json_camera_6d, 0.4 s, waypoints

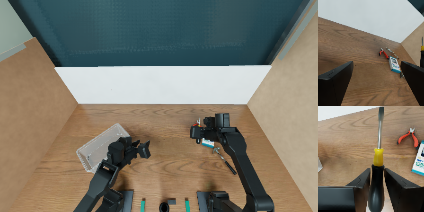R 224 145 710, -29 6 96, 95 15 27, 17. L -83 190 669, 54 -33 77, 78 -13 -61, 69. Camera 871, -2 -69 -72
{"right": {"position": [0.224, 0.145, 0.710], "rotation": [0.127, -0.986, 0.104, 0.950, 0.151, 0.274], "gripper": 0.017}, "left": {"position": [-0.083, 0.190, 0.669], "rotation": [-0.301, -0.935, -0.188, 0.784, -0.130, -0.607], "gripper": 0.069}}

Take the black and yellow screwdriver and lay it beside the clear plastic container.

{"right": {"position": [0.103, 0.152, 0.700], "rotation": [0.091, -0.969, 0.230, 0.839, 0.199, 0.506], "gripper": 0.000}, "left": {"position": [-0.036, 0.217, 0.663], "rotation": [-0.467, -0.884, -0.012, 0.474, -0.239, -0.847], "gripper": 0.064}}
